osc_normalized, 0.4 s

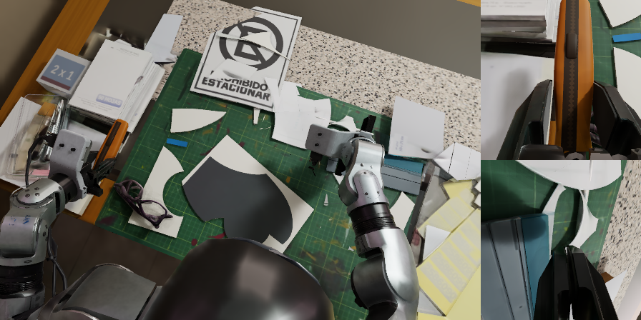R 426 -49 37, 52 12 -84, 83 17 54, 0. L 154 350 79, 72 6 -69, 10 -99 2, 30. Camera 98 30 718, 26 14 -96, 47 -88 0

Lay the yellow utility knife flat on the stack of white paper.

[0.000, 0.000, 0.000, 0.000, 0.000, 0.000, 1.00, -0.141, 0.208, -0.095, 0.005, -0.002, 0.134, 1.00]
